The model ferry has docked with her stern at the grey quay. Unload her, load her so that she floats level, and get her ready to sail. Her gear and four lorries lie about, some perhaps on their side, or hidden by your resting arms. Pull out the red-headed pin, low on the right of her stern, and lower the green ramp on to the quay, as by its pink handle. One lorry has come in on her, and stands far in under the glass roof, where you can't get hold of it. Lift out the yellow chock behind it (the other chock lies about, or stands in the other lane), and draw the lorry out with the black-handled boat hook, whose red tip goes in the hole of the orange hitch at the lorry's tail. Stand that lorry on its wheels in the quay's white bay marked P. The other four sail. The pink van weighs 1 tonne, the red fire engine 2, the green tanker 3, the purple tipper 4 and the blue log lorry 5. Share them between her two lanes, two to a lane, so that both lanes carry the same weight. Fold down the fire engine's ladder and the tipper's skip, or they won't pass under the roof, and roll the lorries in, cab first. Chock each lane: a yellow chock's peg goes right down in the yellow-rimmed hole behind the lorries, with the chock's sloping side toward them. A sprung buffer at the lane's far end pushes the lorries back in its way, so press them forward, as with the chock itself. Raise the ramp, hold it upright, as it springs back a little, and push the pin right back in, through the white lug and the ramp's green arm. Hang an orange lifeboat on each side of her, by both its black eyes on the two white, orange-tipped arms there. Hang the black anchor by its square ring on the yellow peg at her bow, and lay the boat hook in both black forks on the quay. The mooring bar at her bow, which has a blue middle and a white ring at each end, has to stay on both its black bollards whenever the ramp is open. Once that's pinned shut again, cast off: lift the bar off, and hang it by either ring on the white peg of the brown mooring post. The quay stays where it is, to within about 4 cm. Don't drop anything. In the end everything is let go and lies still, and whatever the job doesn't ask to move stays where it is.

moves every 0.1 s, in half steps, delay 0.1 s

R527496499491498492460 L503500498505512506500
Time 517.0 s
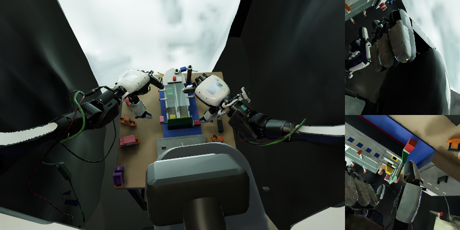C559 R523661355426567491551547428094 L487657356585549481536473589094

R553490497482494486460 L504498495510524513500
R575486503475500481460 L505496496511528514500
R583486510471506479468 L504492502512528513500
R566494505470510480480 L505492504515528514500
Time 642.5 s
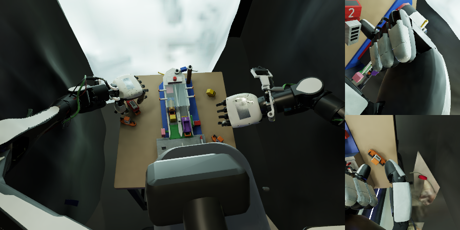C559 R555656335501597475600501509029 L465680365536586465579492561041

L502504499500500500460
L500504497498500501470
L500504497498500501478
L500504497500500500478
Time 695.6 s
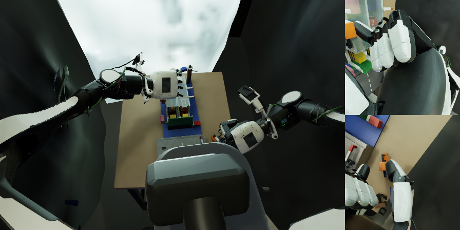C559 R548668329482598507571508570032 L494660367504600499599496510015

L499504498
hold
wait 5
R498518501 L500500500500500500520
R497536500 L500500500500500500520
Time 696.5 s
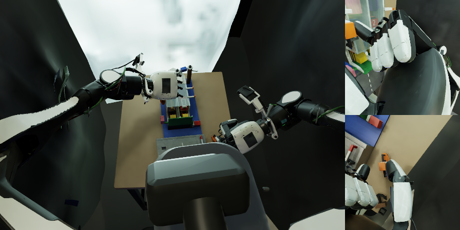C559 R548668329482598508571507570032 L494661367504600498599496510015

R499548498 L497472500500500500516
R494548495 L493444498500500500510
R495538496 L474448482502500496507
R493528498 L449470469503500498505
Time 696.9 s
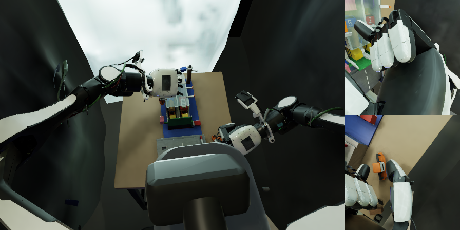C559 R548676329483598508572507569032 L494656366504600498599496510024

R496518498 L435494461498498501505
R497510500 L430502460
R497504500 L430506458
L427510453
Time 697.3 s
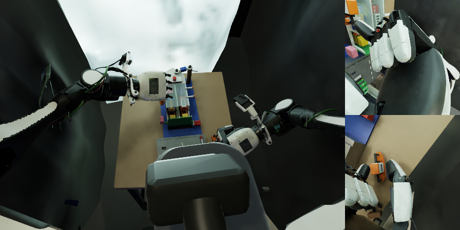C559 R547679329483598508572507570032 L484653359505600498599495510026

L445508467
R498500501498500501467 L445508467
R498500501498502501467 L446506465
R498500501500502500480 L448508461
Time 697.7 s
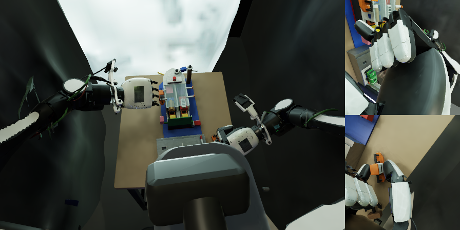C559 R547679330483598508572507569014 L473655352505600498599495510026

R500500497500500500489 L451506472
R500500497500500500489 L461506479
R500490500500500500489 L479504486
R502482499 L491502492
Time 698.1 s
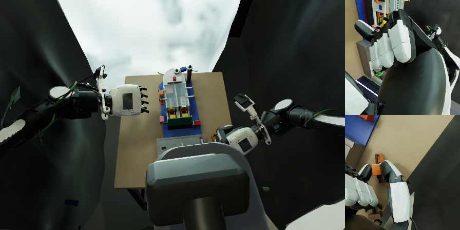C559 R547679329483598508572507569014 L467656348504600498599496511026

R502480499 L498500497
R501478502
R501480502
R501480502
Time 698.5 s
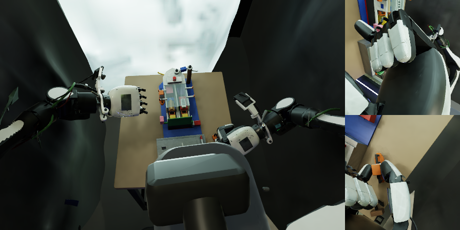C559 R547676329483598507572507569014 L466656348504600498599496511026

R500480503
R500486503
R501490502
R501496502
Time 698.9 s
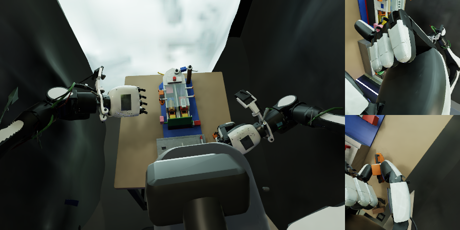C559 R547674329483598507572507569014 L466656347504600498599496511026

hold
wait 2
R493484523500510497490
R482470546500518497490
R472460566504524499490
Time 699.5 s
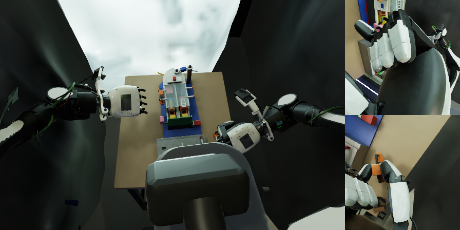C559 R547672331485599506575507566014 L466656347504600498599496511026

R470464570506526498490
R471468565506524498490
R468470564506524498490
R468472567506526498490
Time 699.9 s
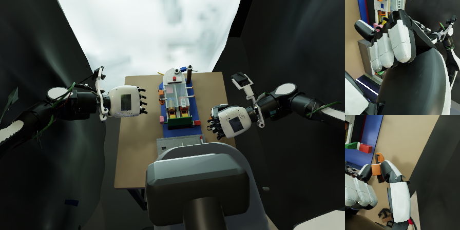C559 R542666345490599511587503550014 L466656347504600498599496511026

R467474563506524498490
R466478564504522499490
R464478568503524498490
R464482562503522498490
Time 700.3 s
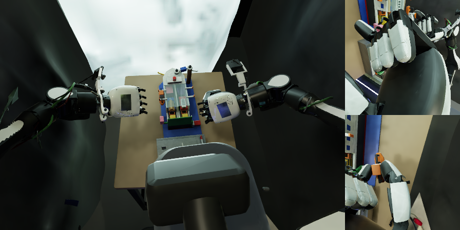C559 R537662357495599513594500534014 L466656347504600498599496511026

R467484555506520498490
R472490546504518499490
R475494539504514499490
R480496533502510499490
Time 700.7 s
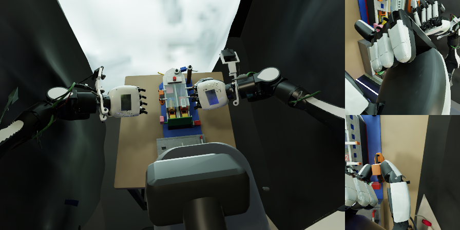C559 R533660366498599516598498522014 L466656347504600498599496511026

R485498526502508499490
R488498517
R487498510502504499490
R485500506
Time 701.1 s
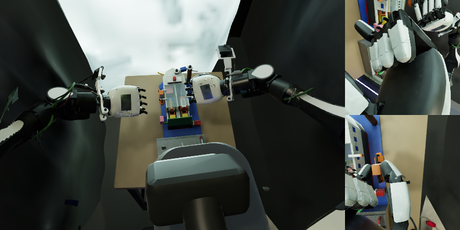C559 R531660369500599516598497518014 L466656347504600498599496511026

R482498506
R481500505500502500490
R479500506
R484500505
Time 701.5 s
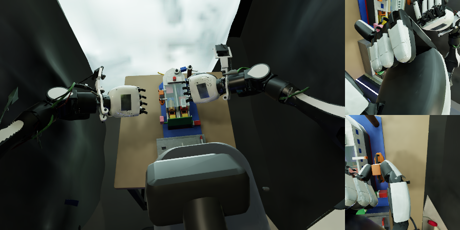C559 R529660370501599516599497516014 L466656347504600498599496511026

R488498501
R496500501
hold
hold
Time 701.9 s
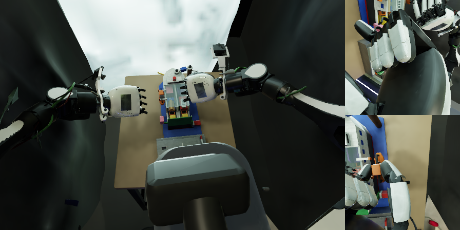C559 R527659371501599516599497516014 L466656347504600498599496511026

hold
R493500500498500501490
R488498501
R488498501497500500490
R486498501
R484498502
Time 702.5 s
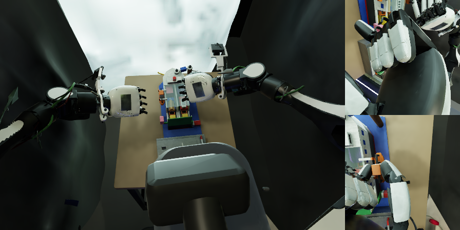C559 R526659371501599515599497516014 L466656347504600498599496511026

R487498500
R486498498
R484500499
R487500500
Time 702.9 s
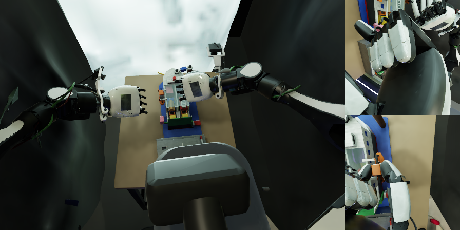C559 R524659371501599515599497515014 L466656347504600498599496511026

R485500496
R486502498
R489508498
R493512498
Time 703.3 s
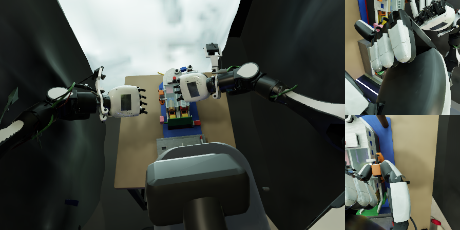C559 R522660371501599515599497515014 L466656347504600498599496511026

R499510498
R502506499
hold
hold
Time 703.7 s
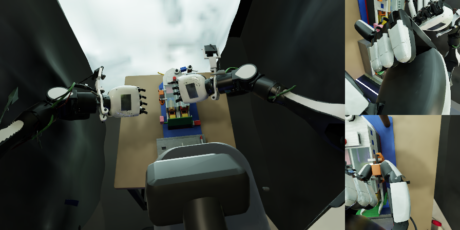C559 R521661371500599515599497516014 L466656347504600498599496511026

hold
R499502498498500501521
R500502500498500501521
R502474496500500500516
R503446490500500500510
R513448468501490502528
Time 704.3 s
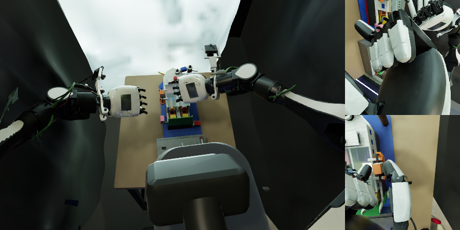C559 R521659370501599513599497515024 L466656347504600498599496511026

R530470447498482501527
R541492441496482498520
R546502442496482498512
R547510439496480498508
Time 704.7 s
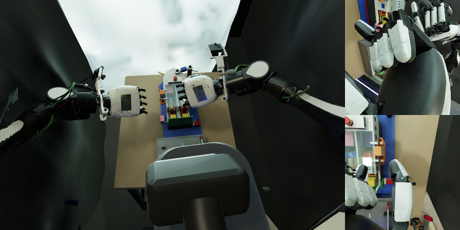C559 R525653361499599513596497527044 L466656347504600498599496511026

R549516433493480498506
R538512451496488498505
R538512451496488498500
R540514444496484498500
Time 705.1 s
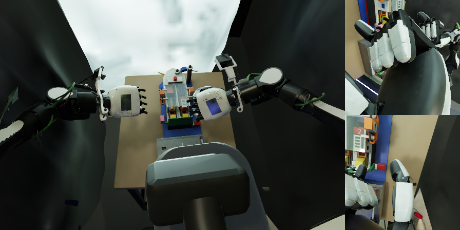C559 R531656351499599511592497538047 L466656347504600498599496511026

R545518433493480498500
R535514453494488499500
R535514453494488499500
R539516445496484498500
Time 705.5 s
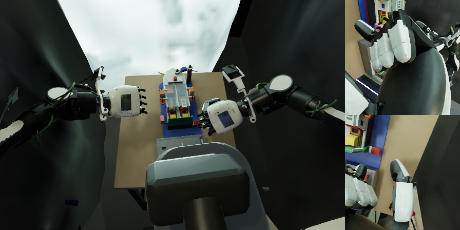C559 R537658341498600509587498549048 L466656347504600498599496511026

R545520431495480496500
R534514452495488496500
R534516452495488496500
R536518445496484498500
